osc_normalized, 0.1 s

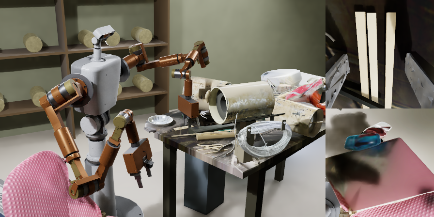R 422 -465 -1, 25 -1 -97, -1 -100 1, 84. L 437 112 18, 1 0 -100, 70 -71 0, 38. Camera 938 -1678 789, -32 88 -34, 94 34 0

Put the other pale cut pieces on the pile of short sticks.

[0.000, 0.000, 0.000, 0.000, 0.000, 0.000, -0.99, 0.001, 0.001, -0.011, 0.000, 0.000, 0.000, 0.10]
